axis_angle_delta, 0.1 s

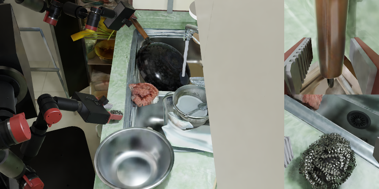R 356 -163 45, 80 12 -59, 24 -96 13, 70. L 604 414 38, 68 42 -60, -67 3 -74, 33. Camera 182 -1050 1076, 21 66 -72, 95 -31 0

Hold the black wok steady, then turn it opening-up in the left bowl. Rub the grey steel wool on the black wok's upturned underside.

right position: 0.1 0.0 -0.7; rotation: 0.16 0.99 0.04 0.2
left position: 0.8 0.4 -0.5; gripper: 3.3
